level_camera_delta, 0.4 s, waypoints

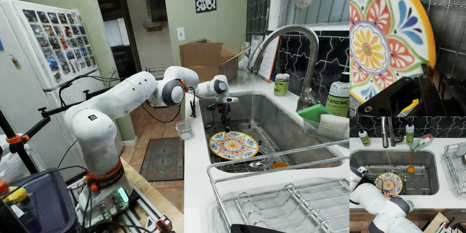R 250 592 935, 1 90 -43, -5 43 90, 13. Camera 659, -6 43 90, 99 14 0

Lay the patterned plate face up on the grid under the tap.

R502499501501500499487
